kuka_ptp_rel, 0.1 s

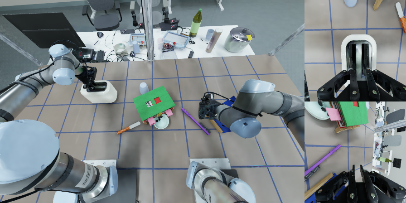R joints 68 -98 118 30 73 72, 449 -326 210, 67 3 -74, 74 3 67, 21. L joints -73 -110 -93 -67 90 107, 616 420 171, 1 0 -100, -100 -1 -1, 29. Camera 181 -34 810, 42 3 -91, -2 -100 -5

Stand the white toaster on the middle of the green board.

R: GRIP(21.5)
L: PTP_REL {A1 -0.01, A2 -0.06, A3 -0.12, A4 0.18, A5 0.00, A6 -0.01}
